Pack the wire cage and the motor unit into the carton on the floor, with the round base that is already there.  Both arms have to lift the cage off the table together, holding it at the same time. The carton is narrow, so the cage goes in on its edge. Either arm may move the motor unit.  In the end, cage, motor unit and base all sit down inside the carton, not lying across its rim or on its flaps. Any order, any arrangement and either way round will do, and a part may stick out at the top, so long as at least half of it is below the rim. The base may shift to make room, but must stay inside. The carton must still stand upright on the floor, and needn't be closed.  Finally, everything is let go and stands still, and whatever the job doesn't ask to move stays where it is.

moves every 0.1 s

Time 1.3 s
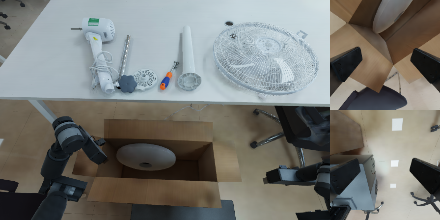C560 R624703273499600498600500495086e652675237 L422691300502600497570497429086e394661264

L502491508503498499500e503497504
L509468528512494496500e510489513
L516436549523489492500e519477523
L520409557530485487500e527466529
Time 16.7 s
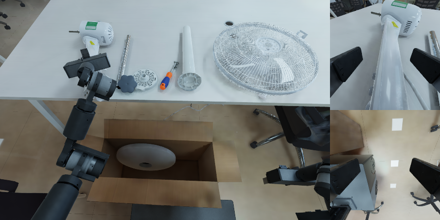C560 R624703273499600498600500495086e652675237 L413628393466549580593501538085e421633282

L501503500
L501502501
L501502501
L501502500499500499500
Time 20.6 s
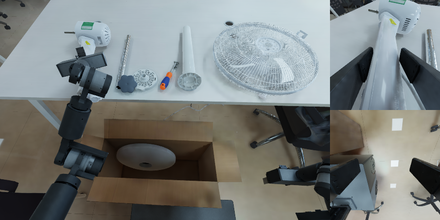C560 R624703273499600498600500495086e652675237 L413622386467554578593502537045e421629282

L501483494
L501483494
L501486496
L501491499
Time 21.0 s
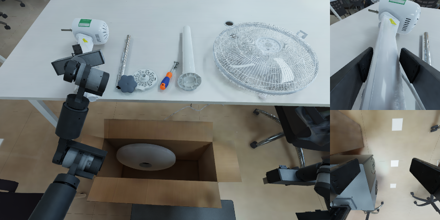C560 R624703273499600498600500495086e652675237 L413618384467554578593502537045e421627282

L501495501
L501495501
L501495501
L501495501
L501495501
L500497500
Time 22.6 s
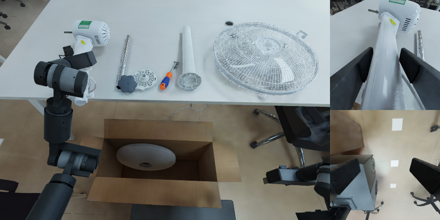C560 R624703273499600498600500495086e652675237 L410615378480557579596494528045e416628282

L494499491499504497490
L493499490499505497490
L492499489499506497490
L492498489499506498490
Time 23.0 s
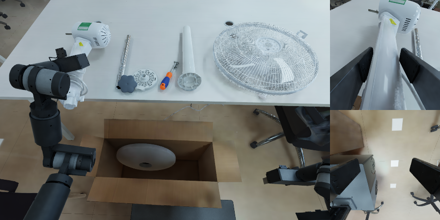C560 R624703273499600498600500495086e652675237 L407615374489559580597491521045e412629281

L493499488499506498490
L493499488499505497490
L495499493500503498490
L495499493500504499490
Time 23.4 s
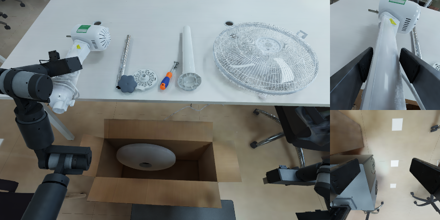C560 R624703273499600498600500495086e652675237 L405614370496560580598488515045e408629280

L494499490500506499490
L493500489499506499490e482501495
L492500489500506499490e480500494
L493500488500506499490
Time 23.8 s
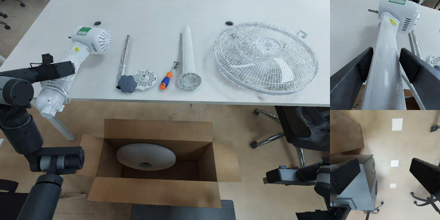C560 R624703273499600498600500495086e652675237 L402614365503561579599487506044e403629278

L493499488499506499490
L495500492499505499490
L495499492500505499490
L494499489501506500490
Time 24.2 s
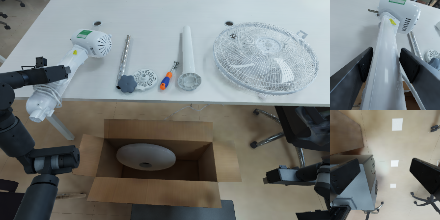C560 R624703273499600498600500495086e652675237 L399614361510561579599485498044e399629277

L493500488501506500490e480502491
L493500488500507500490e478501490
L492501488500507500490
L492500488501506499490
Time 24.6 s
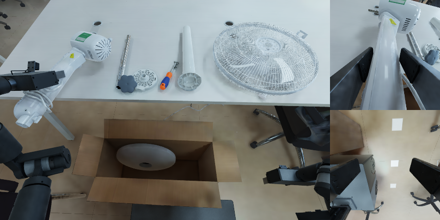C560 R624703273499600498600500495086e652675237 L395614356517561578598485490044e392630274

L495500492500504499490
L496500492500505500490
L495500489501507500490e481501489
L493500488501507499490e478502487
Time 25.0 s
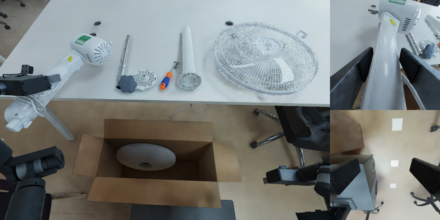C560 R624703273499600498600500495086e652675237 L393614352524560576597485482044e387630271

L493500488501506500490
L494500488501506500490
L494501488501507500490
L496500493501504500490e485500489
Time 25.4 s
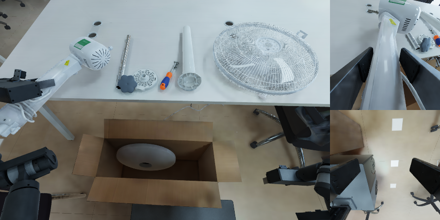C560 R624703273499600498600500495086e652675237 L390614347530559575595485474044e382630268

L497500493501504499490e484501488
L495501489501506499490
L494502487501507500490
L494501487501507500490
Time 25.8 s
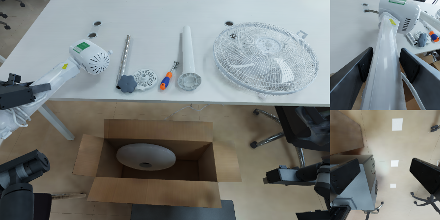C560 R624703273499600498600500495086e652675237 L387615343536558573593485466044e377630264

L494501487502507499490e484500485
L495501489502507499490e483501484
L495501488501507499490
L496501487502507500490
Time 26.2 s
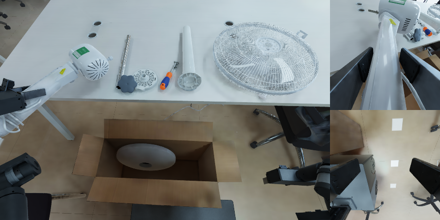C560 R624703273499600498600500495086e652675237 L384616338544557570589485457044e371630259

L495501487502507500490
L495502487502507499490e487500485
L496502487502507499490e486501483
L497501490502506500490
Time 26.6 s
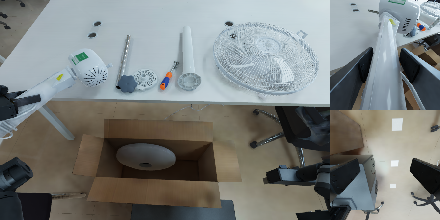C560 R624703273499600498600500495086e652675237 L382617333551555567584485448044e367630254

L497501490502506500490
L497502487503507500490
L497502486503508501490e490500486
L497502487503508501490e489498485
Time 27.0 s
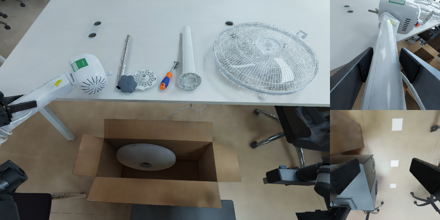C560 R624703273499600498600500495086e652675237 L380618328557553563579488439044e364630251

L496502487503507500490
L498502487504508501490
L499503486504509503490
L499504486504510503490
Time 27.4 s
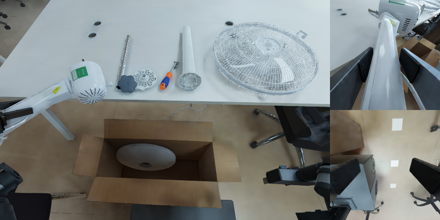C560 R624703273499600498600500495086e652675237 L378620323562552559571494430044e362630248

L499502488504508502490e493498488
L500502489505508503490e492498488
L501505487506510505490
L502505487505511505490
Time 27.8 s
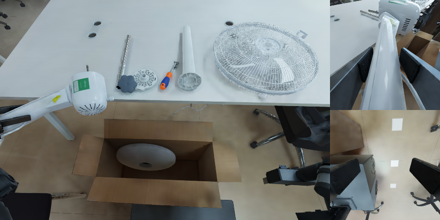C560 R624703273499600498600500495086e652675237 L378622318567552554561504421044e360629245

L502504488505511505490
L503505487506512505490
L504505489505510504490
L505506490504510505490e496496493
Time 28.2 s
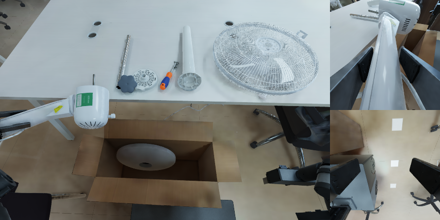C560 R624703273499600498600500495086e652675237 L379624314570553547547515413044e360628244

L506507490504512506490e495494493
L506506491503511505490
L507507492503509505490
L509509493503510505490
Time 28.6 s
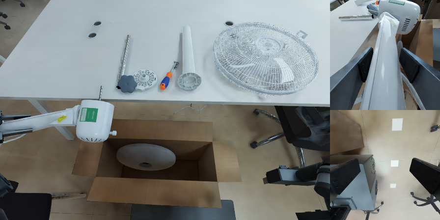C560 R624703273499600498600500495086e652675237 L380628310572558539532523408044e359627243

L509509493502511505490
L506504496501507503490
L507505497501506503490
L509509497501508505490e499498499
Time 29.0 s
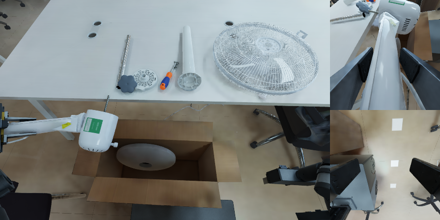C560 R624703273499600498600500495086e652675237 L383631309572562532519527406044e359626244

L510511497501509506490e498497499
L509508498501507505490
L508508499501506505490
L508510500500505505490
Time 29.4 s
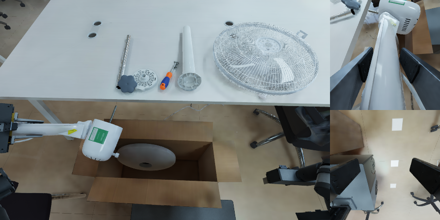C560 R624703273499600498600500495086e652675237 L386636308568568527508530405044e360626245

L509510501500506505490
L510510501500506506490
L509509500500505505490
L508509501501505504490
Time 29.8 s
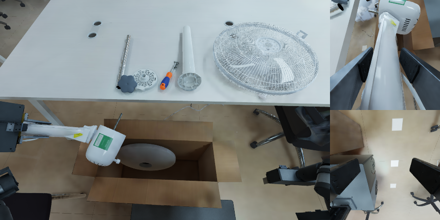C560 R624703273499600498600500495086e652675237 L389640309564574522498530405044e361627247

L509510503501505505490
L510510503501504505490
L509510503501504505490
L509510503501505505490
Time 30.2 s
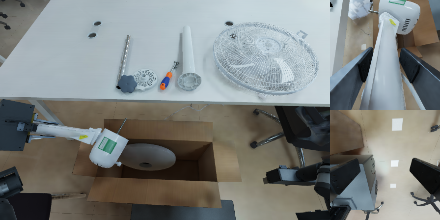C560 R624703273499600498600500495086e652675237 L392644311558579520490532406044e362629249

L506507501501504503490
L507507502501503503490
L508509503502504504490
L509510503502505505490
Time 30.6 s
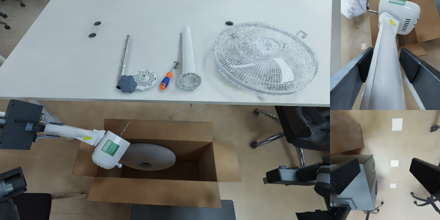C560 R624703273499600498600500495086e652675237 L395648313554582520483534407044e363630250

L509511503502505505490
L510511503502505505490
L507507502501503503490
L507507502502504503490
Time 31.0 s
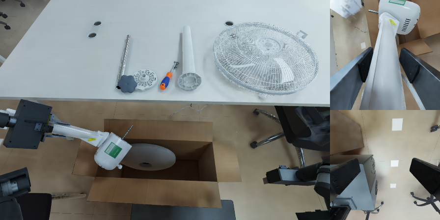C560 R624703273499600498600500495086e652675237 L398652314549585520475535410044e364632251

L508510502503505504490
L509512502502505504490
L509511503502505504490
L509510502503505504490
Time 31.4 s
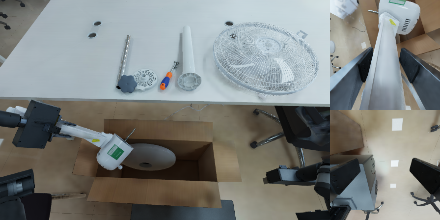C560 R624703273499600498600500495086e652675237 L401656316545587520467538414044e365635252

L506507501501504503490
L506508500501504502490
L508509501503506503490
L509511501503506504490
